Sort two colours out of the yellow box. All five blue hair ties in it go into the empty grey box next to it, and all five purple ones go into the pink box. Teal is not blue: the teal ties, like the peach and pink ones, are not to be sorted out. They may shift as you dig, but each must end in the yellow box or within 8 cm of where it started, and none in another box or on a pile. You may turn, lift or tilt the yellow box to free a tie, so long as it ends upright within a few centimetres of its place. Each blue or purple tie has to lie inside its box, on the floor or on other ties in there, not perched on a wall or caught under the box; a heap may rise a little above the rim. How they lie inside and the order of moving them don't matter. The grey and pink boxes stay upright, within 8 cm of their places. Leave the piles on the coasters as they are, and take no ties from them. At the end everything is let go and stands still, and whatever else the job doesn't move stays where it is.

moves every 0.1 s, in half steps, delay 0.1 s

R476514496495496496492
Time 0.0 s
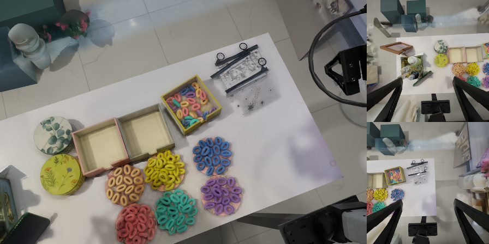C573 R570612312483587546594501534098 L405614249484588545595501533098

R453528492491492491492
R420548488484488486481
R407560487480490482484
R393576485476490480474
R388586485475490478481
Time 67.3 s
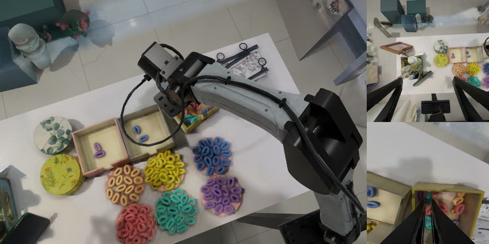C573 R492681319485597520572497569014 L405614249484588545595501533098

R503504499
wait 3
R502506496498498499500
R503510497497498497500
R503514499
R499516502
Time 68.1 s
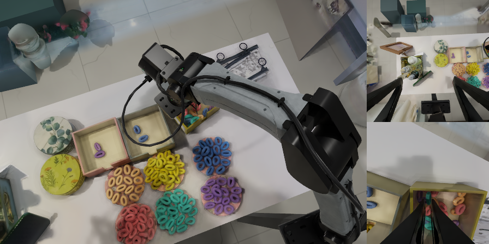C573 R493683319487597518572496570014 L405614249484588545595501533098

R496510505
R494508504500500500500
R493506506
R490504507
R490500507
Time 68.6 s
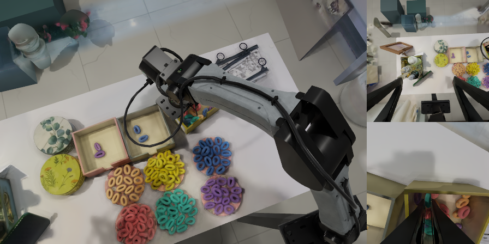C573 R493685318489598517572496570014 L405614249484588545595501533098

R490500507
R490500507
R490500507
R490500507
R490498507
R491498505
R494498504
R495498502
R497498503
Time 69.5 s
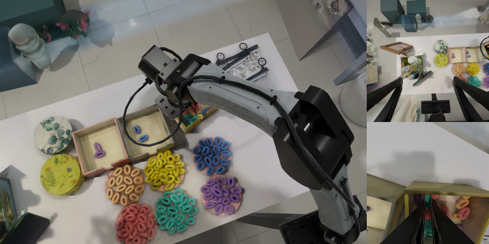C573 R493685319489598518572496570013 L405614249484588545595501533098

hold
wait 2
R498498499500500500495
R500500500500500500495
R500500500500500500495
R503500499498500499495
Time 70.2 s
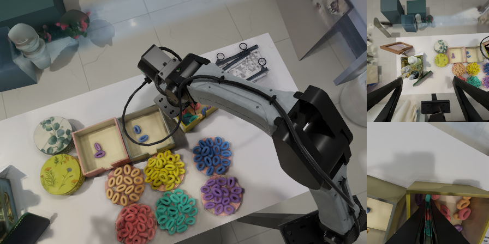C573 R492685319488598518572496570007 L405614249484588545595501533098

R500490500500500500495
R497480501503500503495
R501466498504500506495
R502454495504500506507
R512436492507496510500
R520416489510496511500
R534412489503470499500
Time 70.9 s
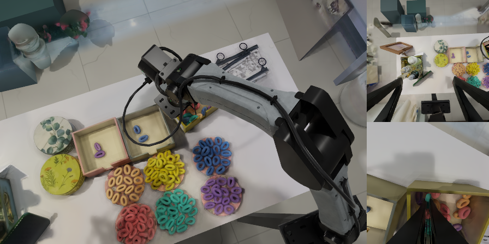C573 R493683318488598518571496570007 L405614249484588545595501533098

R543416493495446487500
R548436495488428479500
R539444502486416483500
R531462499482416486500
R531480494480420487500
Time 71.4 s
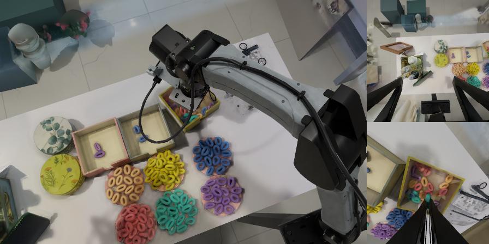C573 R504672318498600507540494592007 L405614249484588545595501533098

R516490494485444493500
R502488495490466502500
R494486493496482505500
R495486491496490505500
R496486489496494505500
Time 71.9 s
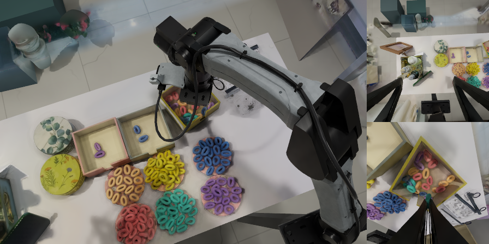C573 R507672319502600501518498598007 L405614249484588545595501533098

R498486490496496505500
R497488492496498505500
R497488497
R498488499
R500492500
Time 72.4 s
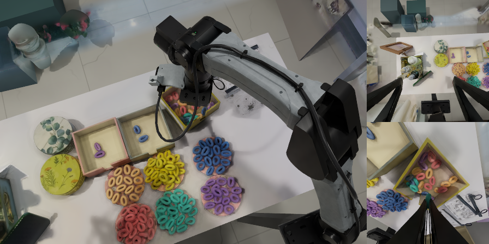C573 R506672317500600499516501599007 L405614249484588545595501533098

R502494501
R502494501
R502494501
R500494500
R500494500
R500494500
R500494500
R500494500
R500494500
R500494500
R491500516514500508500
R481508533523500517500
R481526542528500521500
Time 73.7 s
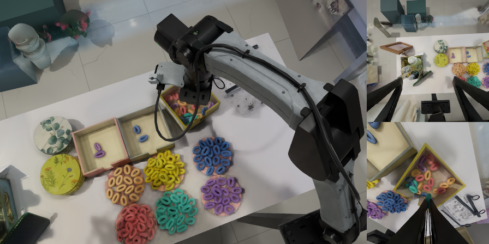C573 R503671321493600506517496599007 L405614249484588545595501533098

R488548541528500517500
R500564529515500505500
R507568514504500495500
R507560510501500494500
R510566507500500491500
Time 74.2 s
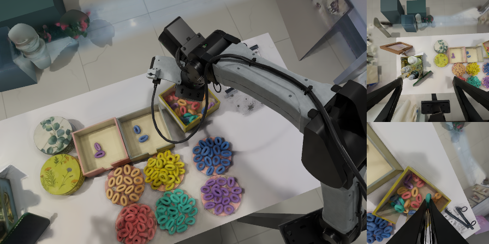C573 R499675327480596519518485597007 L405614249484588545595501533098

R515568500496500489514
R517564497495500487513
R517560497493500486507
R517560497493500486500
R517558497495500487500
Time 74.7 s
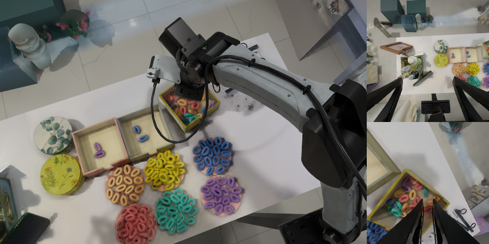C573 R498676328480596520518484597019 L405614249484588545595501533098

R515554496494500489500
R514544498496500489500
R510528498498500495500
R504512500
hold
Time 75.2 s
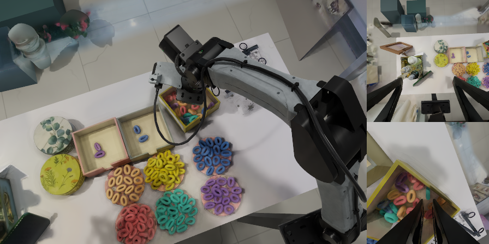C573 R501683327485597517517485597019 L405614249484588545595501533098

hold
hold
R502476496500500500520
R503454493500500500520
R504442476486522496510
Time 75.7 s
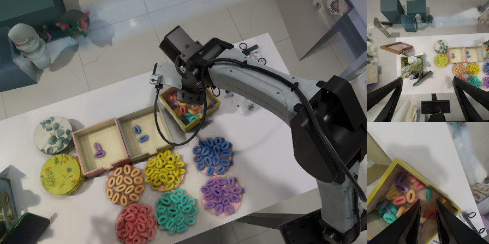C573 R502684326487598515517487598038 L405614249484588545595501533098

R495426467477542498500
R482434468473568497500
R478462457466584493500
R477494444459594484500
R475502438459598479500
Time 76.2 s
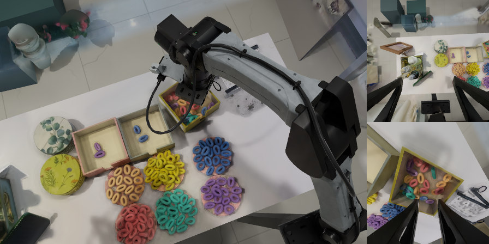C573 R506674318504600495550502586039 L405614249484588545595501533098

R473514448471578482500
R475526454481556485500
R481526463485534489500
R484524473488520492500
R483508484494512499500
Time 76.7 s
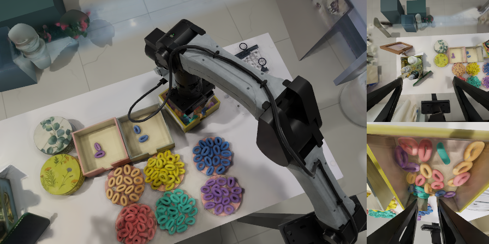C573 R505681311515596478576504565039 L405614249484588545595501533098

R483496488497508503500
R483490490498506504500
R483488490
R483488490
R484488491
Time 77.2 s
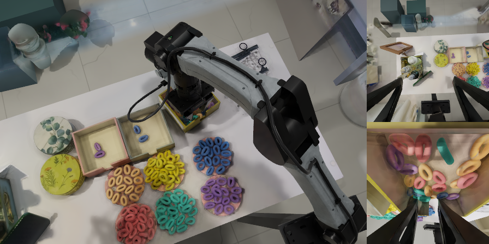C573 R505681310514596477578504563039 L405614249484588545595501533098

R487492490
R493496492
R495498496
hold
hold
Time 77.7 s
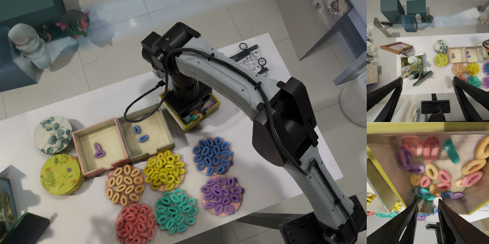C573 R503681309513596476578505562039 L405614249484588545595501533098

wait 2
R503504499
R503508497499498497500
R506514496497498497500
R506518496495498496500
R506522496494498493500
R506524496494498493500
R504520500
R503512499
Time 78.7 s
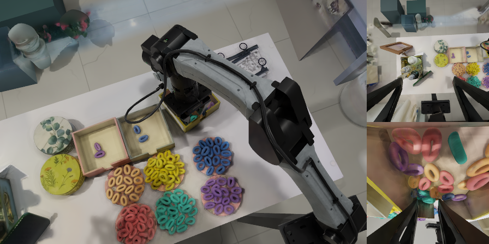C573 R504684308516595473579504562039 L405614249484588545595501533098

R503508499
R503508499
R503508499
R503508499
R503508499
R505508498
R505506498
R503504499
hold
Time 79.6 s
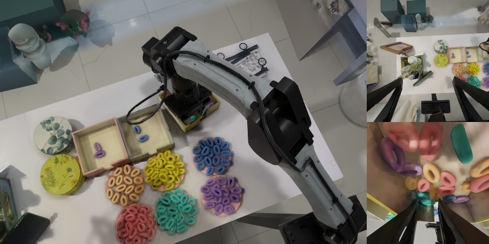C573 R505685308517595472579504562039 L405614249484588545595501533098

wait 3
R502502501
hold
hold
R502500501498500499495
R503500499498500499495
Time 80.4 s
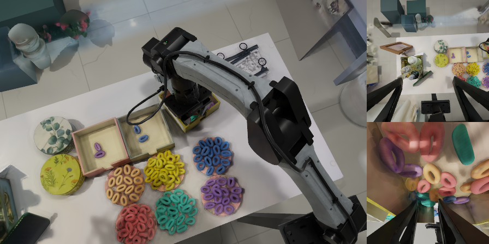C573 R505685308517595473578504562037 L405614249484588545595501533098

R500500500500500500494
R497502501500500500494
R499490502501502503494
R497480503502502505494
R496466505506502507494
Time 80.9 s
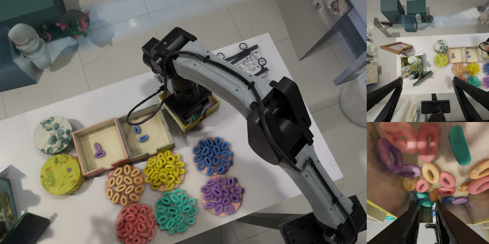C573 R505685308517595473578504562027 L405614249484588545595501533098

R493454506507502510494
R494434508511502514494
R492416512518502519495
R493408515539502526495
R494414517556502532507
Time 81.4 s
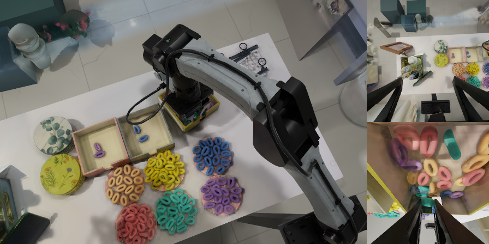C573 R503679309509598480578505563024 L405614249484588545595501533098

R504430506544502520500
R511450500524504504500
R508476506512506499500
R507488508507508499500
R503486508506506501500
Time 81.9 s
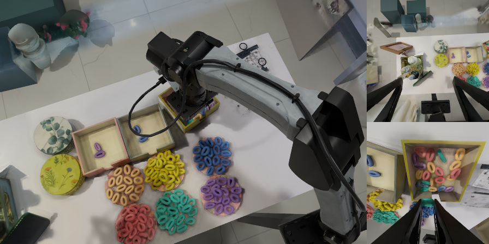C573 R504673309501600496576502565024 L405614249484588545595501533098

R503484508506506501500
R501484507506506501500
R499484506505504502500
R498484505505502504500
R498486504
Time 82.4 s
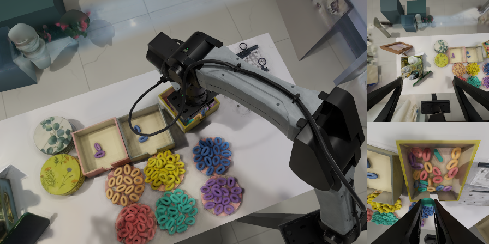C573 R504672310502600498578500563024 L405614249484588545595501533098

R500492500
hold
R501504498
R500504500
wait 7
R494508524506500505500
R488512547513500510500
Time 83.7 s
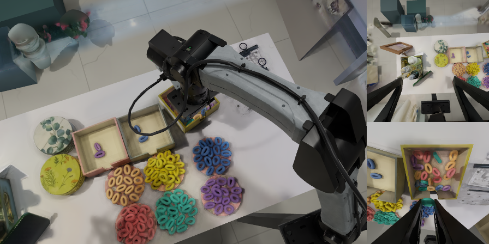C573 R503670311499600501578500563024 L405614249484588545595501533098

R486522570519500515500
R490530585524498515500
R498544574517498510500
R501556555512496503500
R504566530503496497500
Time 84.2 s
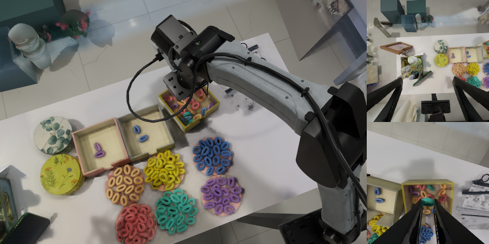C573 R497672327482597519579503562024 L405614249484588545595501533098

R507574514497496492500
R512562503494496489514
R513544501495496491513
R513532501497498492507
R511528500496498494500
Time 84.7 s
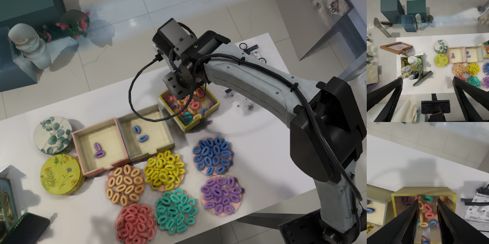C573 R496678328483597519578502563036 L405614249484588545595501533098

R511528500496498494500
R511528500496498494500
R509526500496498494500
R507520499
R503508499
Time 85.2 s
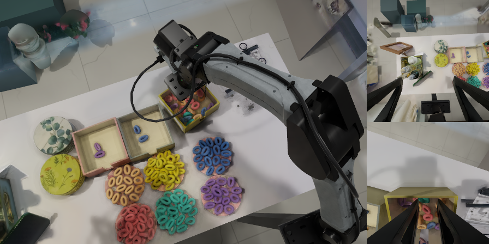C573 R498682328485597517577501563036 L405614249484588545595501533098

hold
hold
hold
R502478495500502500495
R505458489500502500495
R491450467475502502494
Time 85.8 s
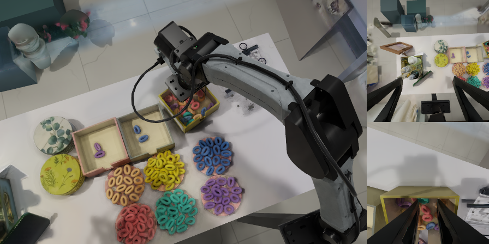C573 R499682327487598515577500564032 L405614249484588545595501533098

R470438454453506507494
R439452451438508516494
R430488440425512517494
R441522445441510513494
R449536457465508510494
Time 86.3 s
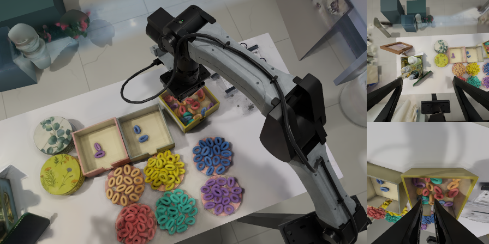C573 R496679318493597477579520558021 L405614249484588545595501533098

R464520468480504506494
R470506478489504506494
R473498481492502507494
R477492483495502506495
R480490482495502506495
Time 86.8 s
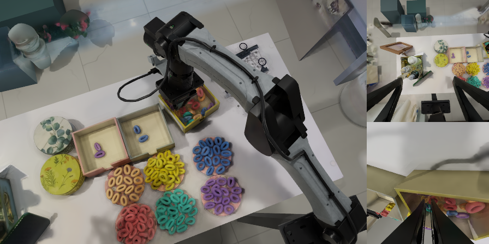C573 R494683315493595470580524555011 L405614249484588545595501533098

R481490485495502506495
R481490485496502505495
R481490485496502505500
R481492489498502505500
R488492492
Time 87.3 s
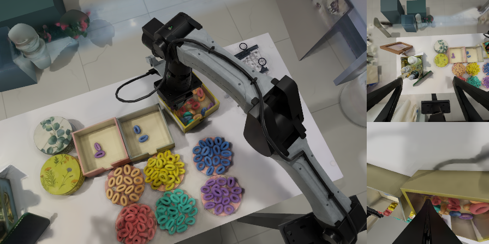C573 R492683314491595469580526554000 L405614249484588545595501533098

R495494498
R499496502
R499496502
R501496503
R501496503
hold
R501496503
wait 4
R498500499
R495502496500498500500
R499506493
R497510492499498497500
R500514491
R500516489495498496500
R502518490495498496500
R500520491
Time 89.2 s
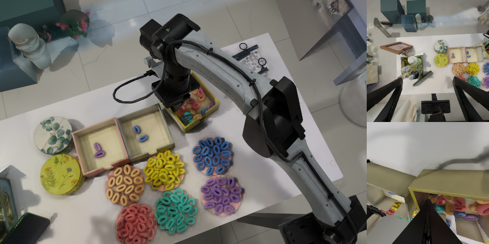C573 R491682313490594468580527554000 L405614249484588545595501533098

R501520492495498496500
R502520490495498496500
R501520492495498496500
R502520490495498496500
R501518492
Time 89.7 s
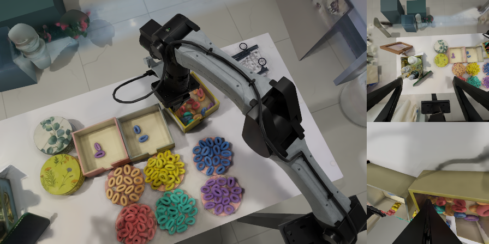C573 R491684313490594468580527554000 L405614249484588545595501533098

R501510494
R500504496
hold
hold
hold
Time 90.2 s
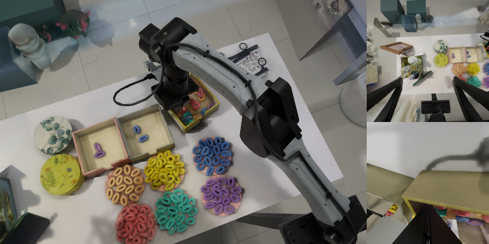C573 R491685312492594466580526554000 L405614249484588545595501533098

hold
hold
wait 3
R500500500500500500509
R500500500500500500509
R500500500500500500507
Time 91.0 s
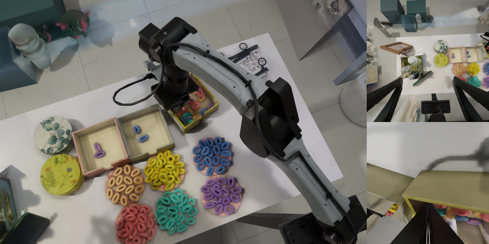C573 R491685312492594466580526554007 L405614249484588545595501533098

hold
hold
hold
R501502498500500500510
R500502500500500500510
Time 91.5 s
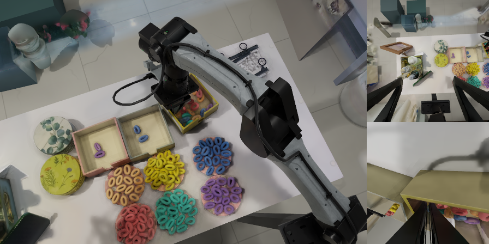C573 R491685312492594466580526554012 L405614249484588545595501533098

R503502499500500500506
hold
R503502497
R503502497
R503502497499500497511
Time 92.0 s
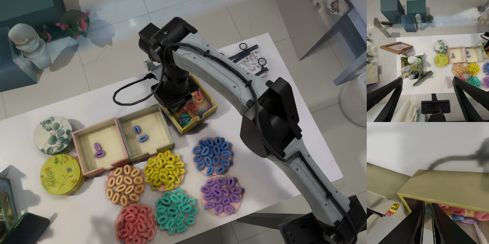C573 R491685312491594466580527554016 L405614249484588545595501533098

R503502499501500498511
R502502501501500498507
hold
hold
hold
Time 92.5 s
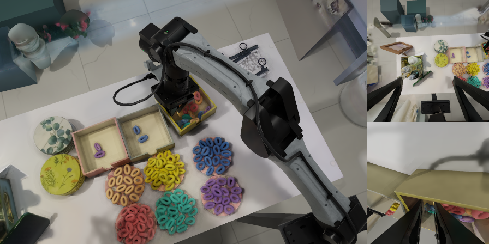C573 R491684312491594466580527554024 L405614249484588545595501533098

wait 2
R499494502502500501494
R498484504504500502494
R507472514505504504494
R515460526506508505500
R525434533509510509500
R528408539516512514500
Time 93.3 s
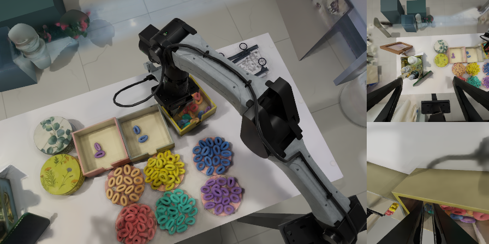C573 R492685312492594465581526553017 L405614249484588545595501533098

R544398520511512509500
R554398496506510505500
R549416483504506502500
R544434480502506501500
R527450494503504503500
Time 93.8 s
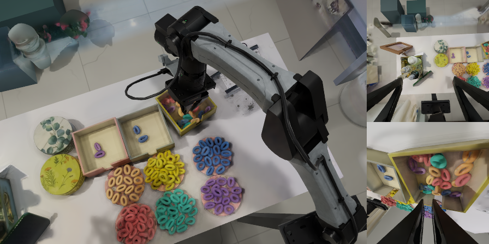C573 R502674309493593464583525549017 L405614249484588545595501533098

R513456506506504505500
R506460511507504508500
R506460511507504508500
R504458511507504508500
R503456512509504509500
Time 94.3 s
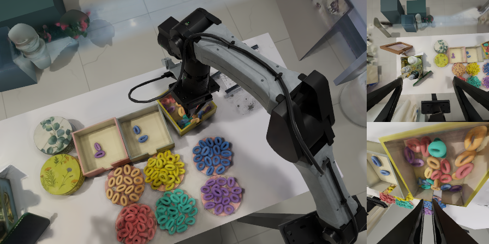C573 R503674308493593464583525549017 L405614249484588545595501533098

R501462512507504508500
R502476510505502504500
R500494504
hold
hold
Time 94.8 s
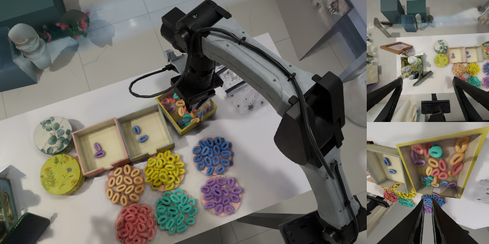C573 R503669309490594467583526549017 L405614249484588545595501533098

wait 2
R497504501
R500506500
R500506500
R500508500
R500506500
R500508500
R500508500
R492512503508470510511
